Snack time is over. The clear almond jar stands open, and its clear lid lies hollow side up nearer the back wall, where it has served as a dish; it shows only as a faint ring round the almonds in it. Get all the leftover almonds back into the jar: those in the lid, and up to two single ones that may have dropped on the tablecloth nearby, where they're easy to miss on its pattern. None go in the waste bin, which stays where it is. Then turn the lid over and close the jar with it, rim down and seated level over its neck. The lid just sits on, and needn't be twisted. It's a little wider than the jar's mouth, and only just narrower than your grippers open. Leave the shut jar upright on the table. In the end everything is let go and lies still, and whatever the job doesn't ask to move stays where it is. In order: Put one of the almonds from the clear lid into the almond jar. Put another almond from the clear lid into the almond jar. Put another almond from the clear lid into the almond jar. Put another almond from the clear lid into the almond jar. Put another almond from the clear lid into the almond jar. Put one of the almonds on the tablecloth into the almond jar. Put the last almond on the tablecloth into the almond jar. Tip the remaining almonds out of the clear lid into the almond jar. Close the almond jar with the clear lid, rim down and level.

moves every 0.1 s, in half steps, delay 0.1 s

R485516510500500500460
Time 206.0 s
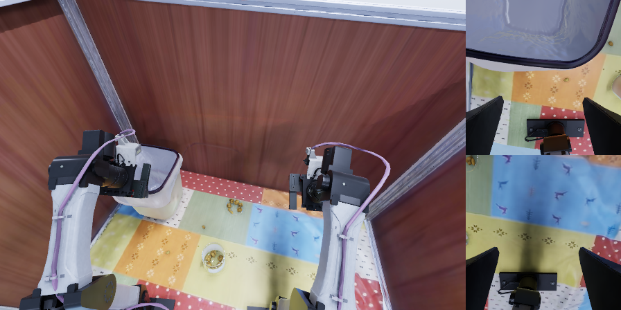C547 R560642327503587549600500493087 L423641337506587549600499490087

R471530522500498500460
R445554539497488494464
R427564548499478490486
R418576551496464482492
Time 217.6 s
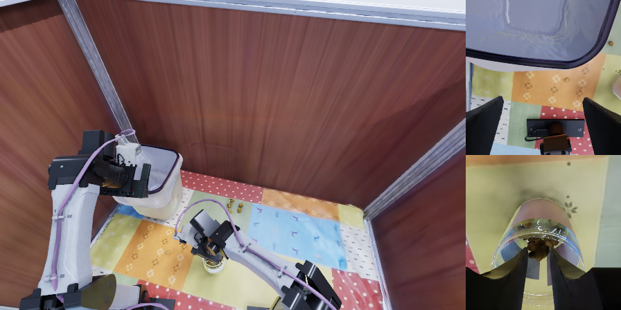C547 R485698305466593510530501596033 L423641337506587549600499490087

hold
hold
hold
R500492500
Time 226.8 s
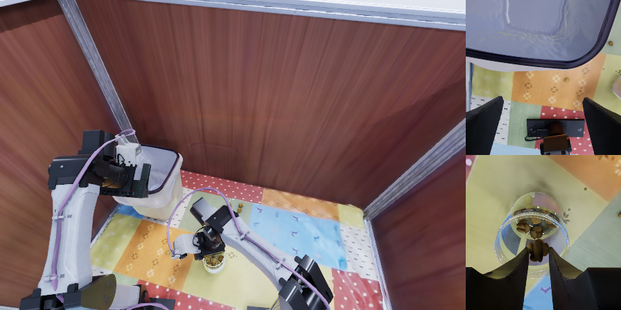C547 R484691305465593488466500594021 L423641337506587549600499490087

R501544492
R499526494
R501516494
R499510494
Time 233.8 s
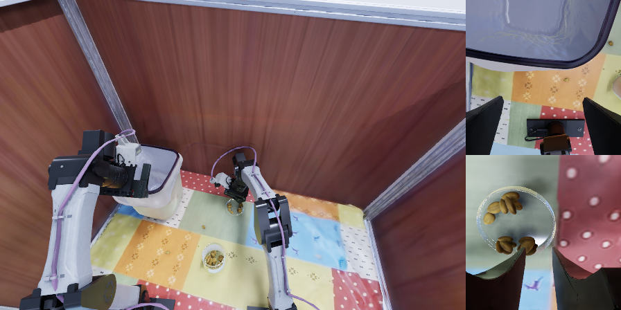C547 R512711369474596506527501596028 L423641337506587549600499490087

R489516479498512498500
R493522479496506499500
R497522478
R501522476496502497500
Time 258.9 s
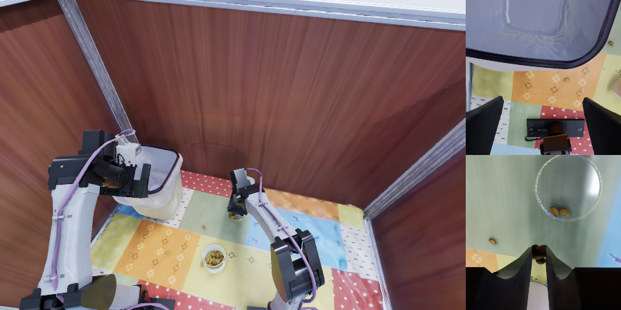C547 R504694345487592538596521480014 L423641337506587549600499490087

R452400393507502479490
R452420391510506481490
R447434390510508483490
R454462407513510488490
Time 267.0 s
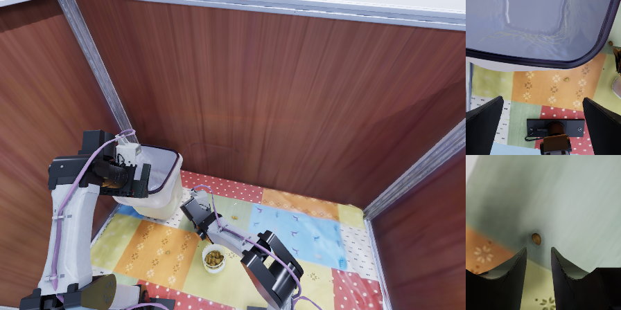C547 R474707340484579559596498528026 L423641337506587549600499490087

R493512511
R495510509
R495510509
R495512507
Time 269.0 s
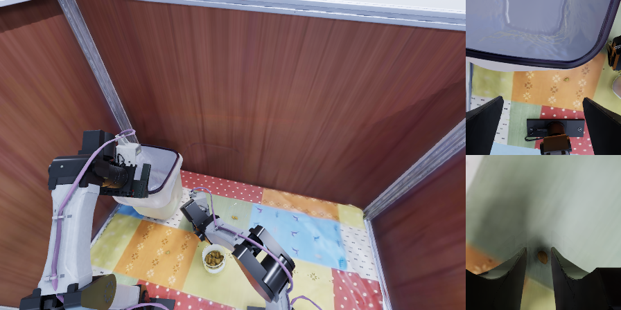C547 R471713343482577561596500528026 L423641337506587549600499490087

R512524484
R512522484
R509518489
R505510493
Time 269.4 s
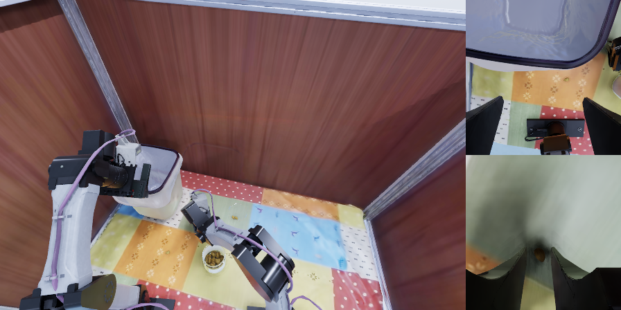C547 R473715342483578560596499528026 L423641337506587549600499490087

R501506496
R503504496
R500500500
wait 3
R500500500500500500474
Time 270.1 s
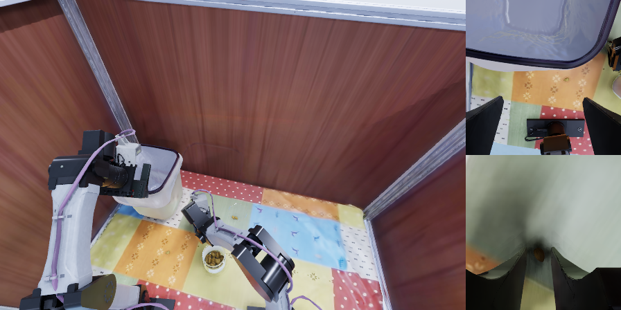C547 R473715342483578561596499528026 L423641337506587549600499490087

R500498500500500500474
R498500498500500500489
R498500498500500502490
R498498500500500502490
hold
R498492498
R498486498
R498472500
R498456500
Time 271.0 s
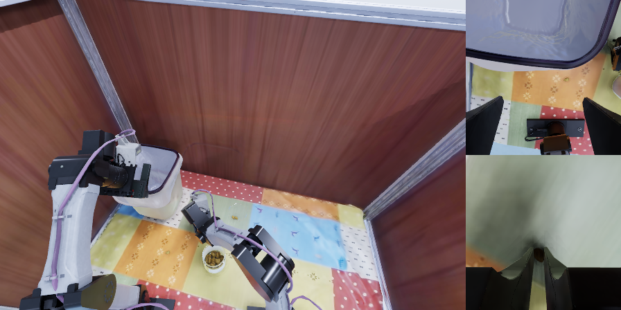C547 R473715342484578561596498528011 L423641337506587549600499490087

R514442498500500502490
R528428498501498504490
R543396490501498508490
R558372480499496510490
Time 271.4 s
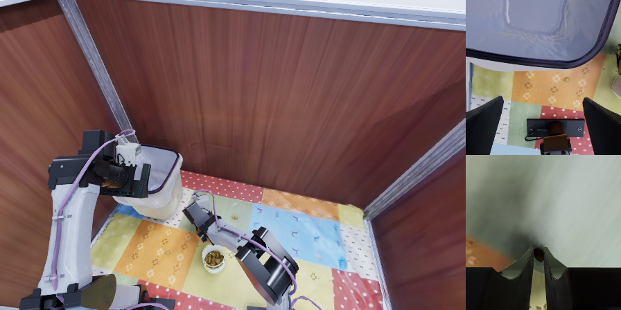C547 R478712338488582556596495527011 L423641337506587549600499490087

R557354458497494508490
R553350445493492507490
R538346435491490507490
R522338439493492511490
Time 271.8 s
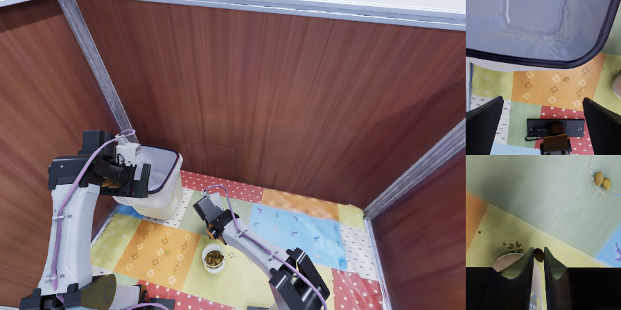C547 R492695327492589546596493529011 L423641337506587549600499490087

R506358439498492514490
R494382436500494514490
R478430438500496512490
R465462446500498514490
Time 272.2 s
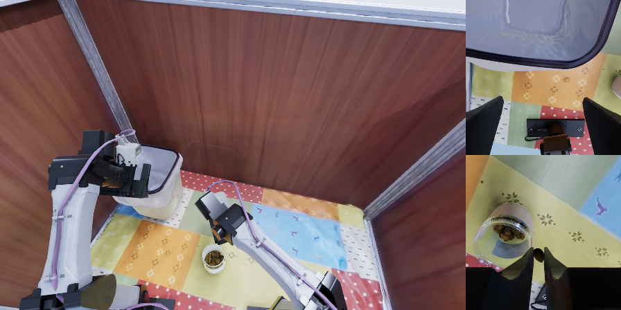C547 R496678315493592538594494532011 L423641337506587549600499490087

R455508461500500512490
R450542470497502510490
R459572481495502507490
R470588488492502503490
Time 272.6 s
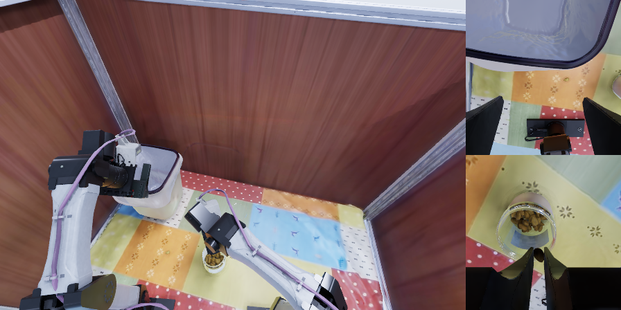C547 R489684308489592537594498535011 L423641337506587549600499490087

R483584492494502501490
R489572491
R493550493
R495536495
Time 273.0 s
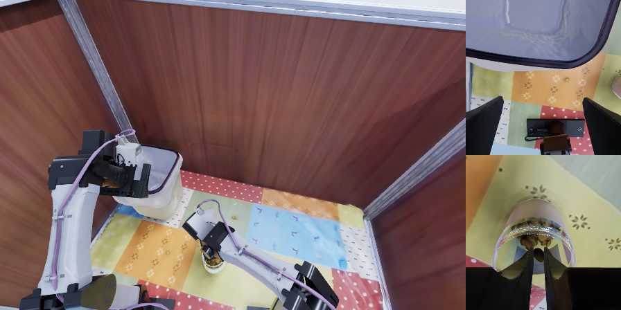C547 R487696308491593534594497534011 L423641337506587549600499490087

R494518497
R492506497
R490498497
R490496499
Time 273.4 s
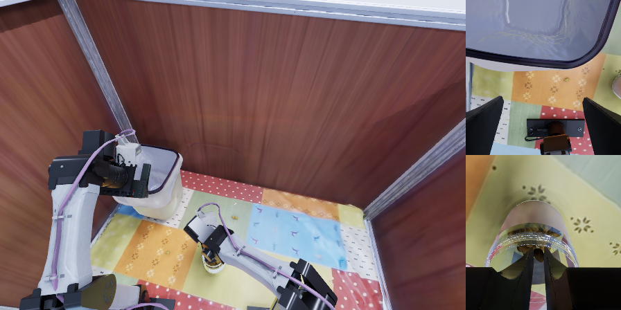C547 R488700307491594534594497533011 L423641337506587549600499490087

R490496499
R490496499
R492496497
R496496497
R498496498
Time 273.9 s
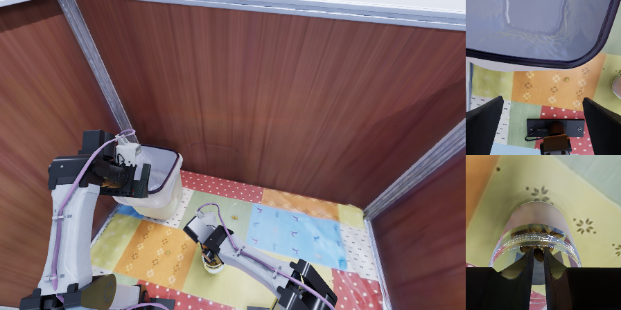C547 R487700307490593534594498534011 L423641337506587549600499490087

hold
hold
hold
hold
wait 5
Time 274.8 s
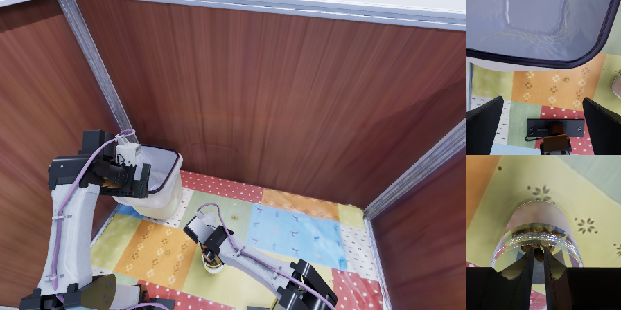C547 R487700307489593534594498534010 L423641337506587549600499490087

hold
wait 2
R500500500500500500516
R500500500500500500516
R500500500500500500513
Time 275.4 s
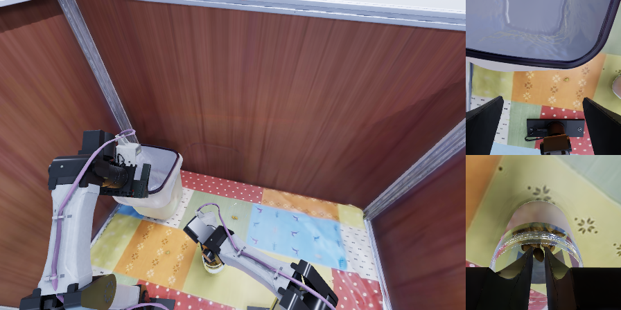C547 R487700307489593534594499534018 L423641337506587549600499490087

hold
hold
hold
R500494500
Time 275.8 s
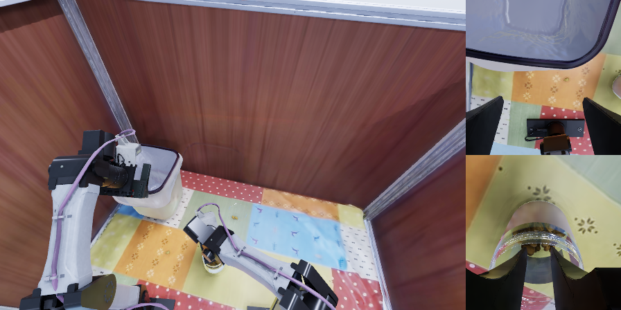C547 R487700307489593534594499534025 L423641337506587549600499490087

R500488500
R498472500
R498458502
R490430501502498504500
R484408502505494507500
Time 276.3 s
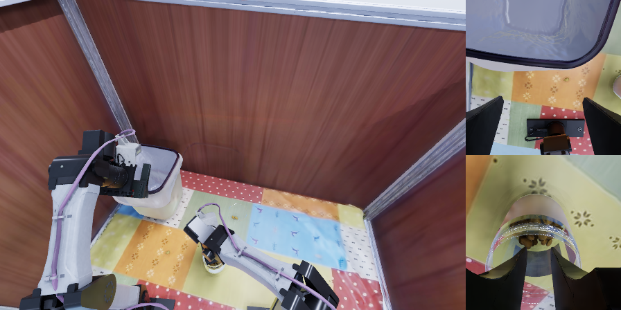C547 R488698306492594532594497534025 L423641337506587549600499490087

R470402488509482509500
R458408475511470511500
R438432470513458508500
R424452473513452508500
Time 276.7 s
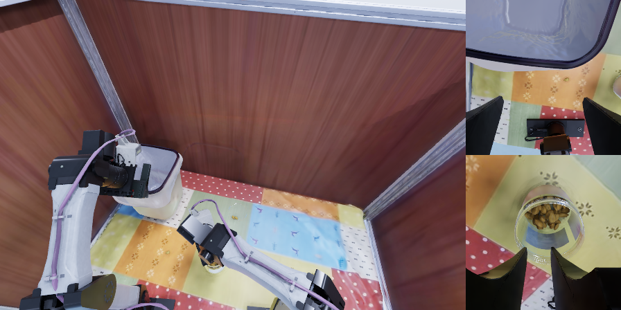C547 R483684301483592535589500545025 L423641337506587549600499490087

R407482486513440508500
R391506498515432508500
R390532506513422506500
R396544507513416506500
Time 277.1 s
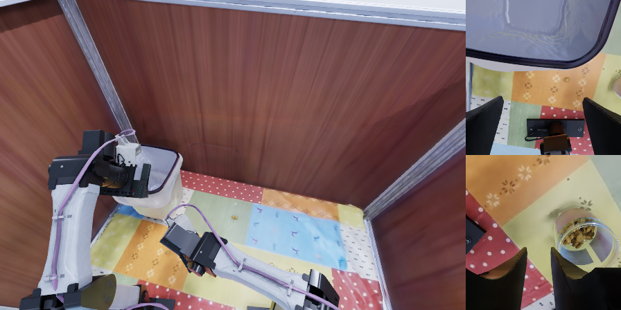C547 R468682300466587535574502567025 L423641337506587549600499490087

R403556513511412507500
R411572513509410505500
R422590518506412501500
R429596527504416501500
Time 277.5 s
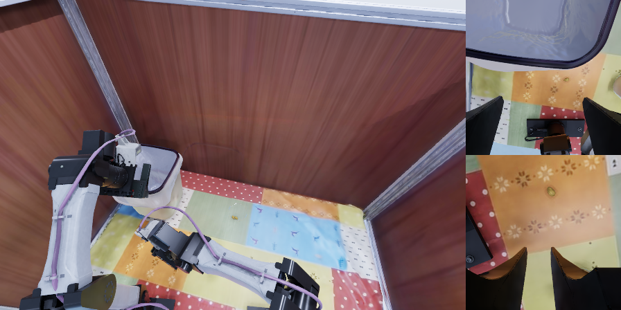C547 R449689303445580524541501591025 L423641337506587549600499490087

R443584540502428502500
R448566547501438506500
R454530550502454512500
R464510547504466514500
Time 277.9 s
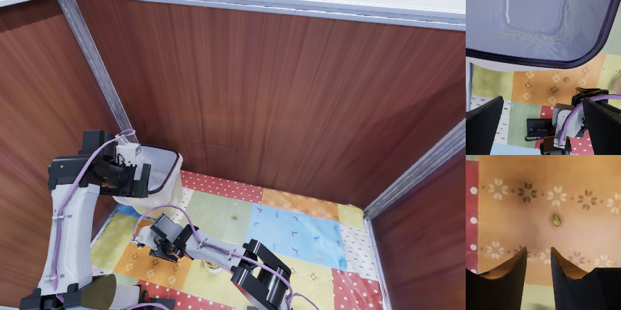C547 R442704308442581504510502599025 L423641337506587549600499490087

R476500531503476510500
R480500521501484508500
R484500514501490504500
R488502516499494504500
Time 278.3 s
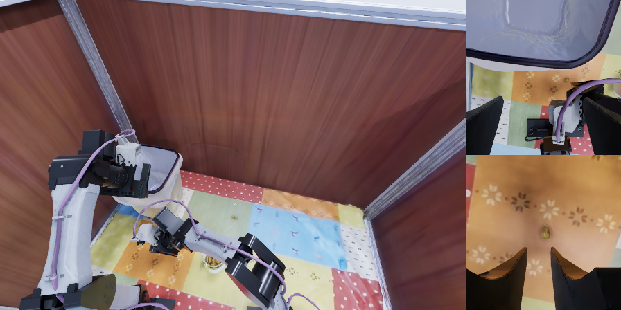C547 R440704311438579499499501600025 L423641337506587549600499490087

R488504518
R490504515
R494504513
R495500507
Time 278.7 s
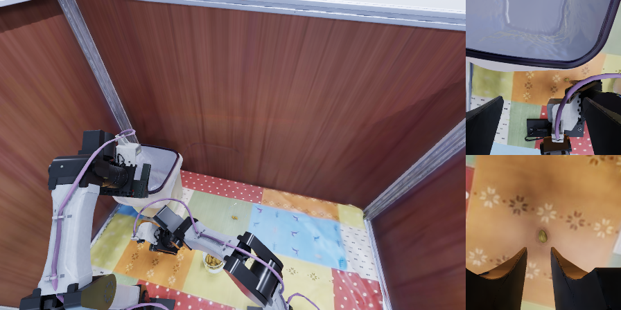C547 R439704312437578497498502600025 L423641337506587549600499490087

R497500504
hold
hold
hold
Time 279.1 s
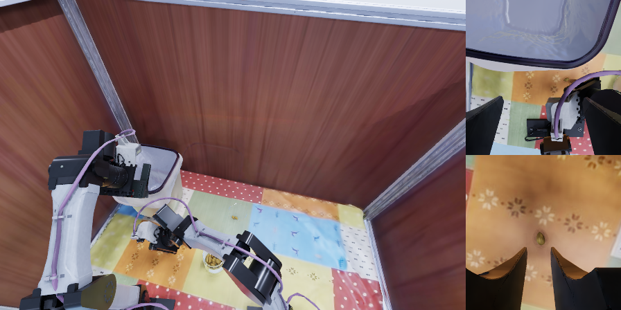C547 R438704313437577497497502600025 L423641337506587549600499490087

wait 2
R498504500
R496510501
R494516501
R496514499
R498514498
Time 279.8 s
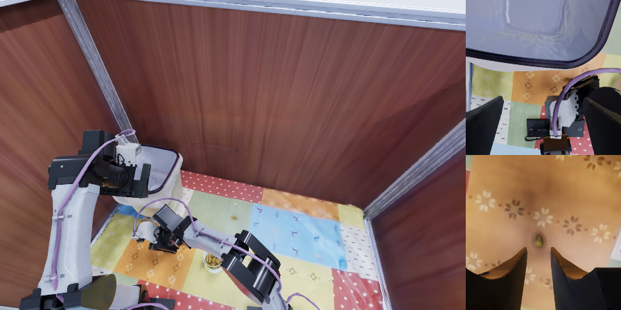C547 R438706314437577497497502600025 L423641337506587549600499490087

R496516497
R496520497500502498500
R499518494
R501518494
